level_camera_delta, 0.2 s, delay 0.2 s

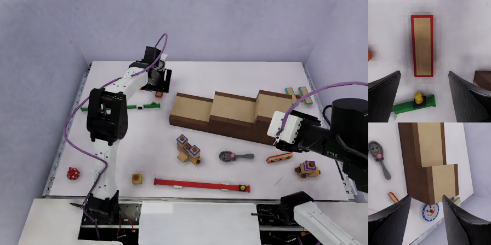R 260 531 293, -50 57 65, 29 -60 75, 45. L -133 790 643, 11 84 54, 98 0 -19, 70. Camera 836, -2 86 51, 100 2 0

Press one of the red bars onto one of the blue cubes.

R500500500500500500501 L497492504503499501499
